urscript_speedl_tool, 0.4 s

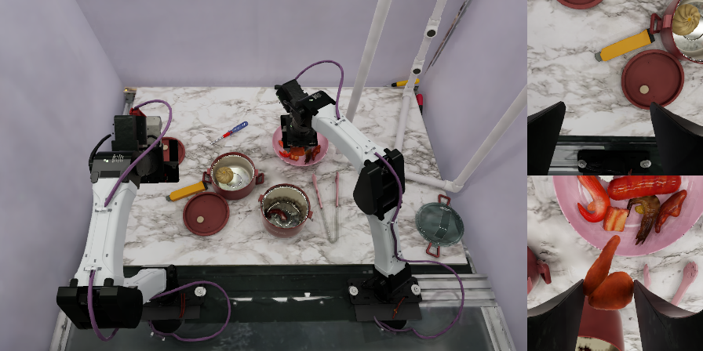R 114 846 577, -2 94 35, 100 -1 8, 51. L -265 747 424, -2 82 57, 100 0 3, 86. Camera 972, 1 87 49, 100 -1 0

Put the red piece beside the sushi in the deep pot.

speedl(in_tool([-0.225, -0.078, -0.125, -0.08, -0.17, -0.49]), a=5) # right
rq_move(127) # right
speedl(in_tool([0.000, 0.000, 0.000, 0.00, 0.00, 0.00]), a=5) # left
rq_move(0) # left
